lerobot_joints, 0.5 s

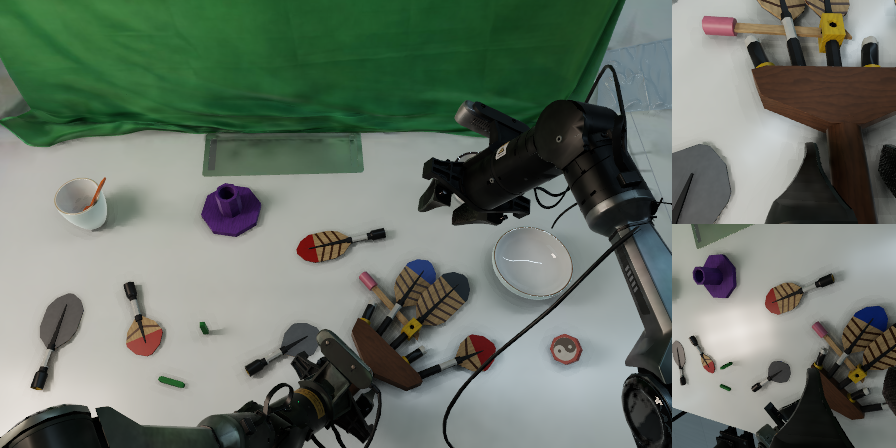R joints 9 105 -100 18 70 19, 395 -137 223, 18 41 -90, -13 -89 -43, 46. L joints -61 104 -37 -26 -21 17, 227 -31 17, 46 -52 -72, -74 -67 1, 45. Camera 12 15 824, 51 -2 -86, -1 -100 2
{"right_j1.pos": 9.2, "right_j2.pos": 104.6, "right_j3.pos": -100.2, "right_j4.pos": 18.3, "right_j5.pos": 69.7, "right_j6.pos": 18.6, "right_grip.pos": 46, "left_j1.pos": -61.2, "left_j2.pos": 104.0, "left_j3.pos": -36.8, "left_j4.pos": -26.4, "left_j5.pos": -20.5, "left_j6.pos": 17.2, "left_grip.pos": 45}

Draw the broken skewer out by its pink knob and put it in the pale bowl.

{"right_j1.pos": 9.2, "right_j2.pos": 104.6, "right_j3.pos": -100.2, "right_j4.pos": 18.3, "right_j5.pos": 69.7, "right_j6.pos": 18.6, "right_grip.pos": 47, "left_j1.pos": -61.1, "left_j2.pos": 104.2, "left_j3.pos": -36.8, "left_j4.pos": -25.7, "left_j5.pos": -21.9, "left_j6.pos": 16.6, "left_grip.pos": 46}
